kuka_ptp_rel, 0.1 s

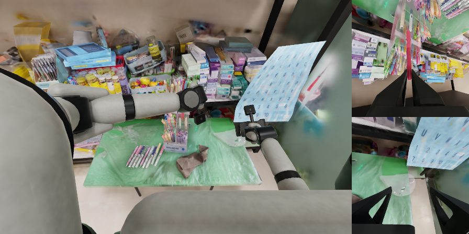R joints 6 15 1 -98 1 40 1, 590 -290 169, 74 -15 -65, 0 -98 22, 90. L joints -53 25 -73 -99 -82 15 -83, 587 41 355, 66 33 -67, -49 87 -5, 10. Torso joints 560. Base. Camera 62 61 781, 70 2 -71, 0 -100 -2

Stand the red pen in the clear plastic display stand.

R: GRIP(89.4)
L: PTP_REL {A1 -0.22, A2 -0.69, A3 -0.27, A4 1.05, A5 -0.53, A6 -0.60, A7 0.07}
L: GRIP(5.6)
